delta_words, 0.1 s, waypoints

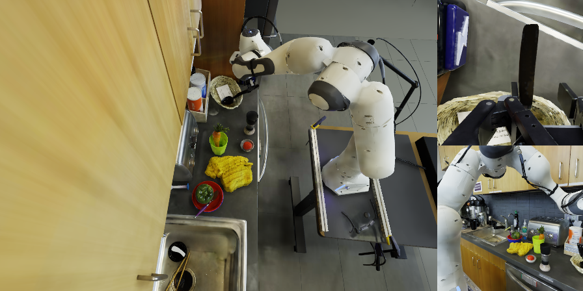R 150 996 855, 8 100 2, 32 -1 -95, 48. Camera 1226, 0 89 45, 100 1 0

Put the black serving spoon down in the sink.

R down 26 away 8 tipaway 1 cw 1
